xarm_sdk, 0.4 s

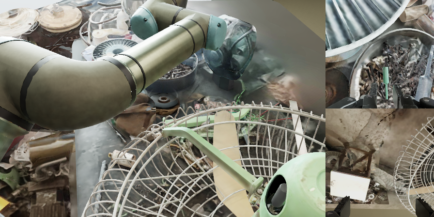R 368 -356 408, 46 1 -89, -3 100 0, 88. L 812 744 96, 10 32 -94, 68 67 30, 24. Camera 147 -3 745, 51 57 -65, 74 -67 0
right.set_servo_cartesian([367.8, -355.7, 408.2, -179.8, 27.5, -178.4])
right.set_gripper_position(850)
left.set_servo_cartesian([811.7, 743.8, 96.0, 162.4, -8.4, 137.0])
left.set_gripper_position(237)

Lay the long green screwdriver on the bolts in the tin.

left.set_servo_cartesian([828.9, 622.6, 113.1, 174.1, -1.2, 133.8])
left.set_gripper_position(232)
